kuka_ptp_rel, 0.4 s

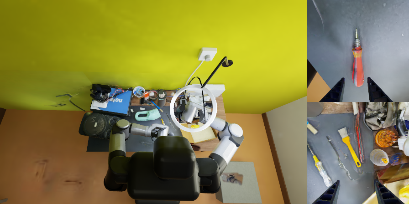R joints -63 -57 50 -117 -64 93 -21, 382 -167 199, 27 0 -96, 0 -100 0, 49. L joints -63 22 -77 -109 55 88 -77, 203 -27 65, 0 0 -100, 92 -38 0, 34. Camera 61 57 1308, 36 -1 -93, 2 -100 1

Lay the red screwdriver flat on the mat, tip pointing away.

R: GRIP(50.0)
L: PTP_REL {A1 0.74, A2 -0.69, A3 -1.33, A4 2.21, A5 -1.36, A6 -1.88, A7 0.71}
L: GRIP(35.0)
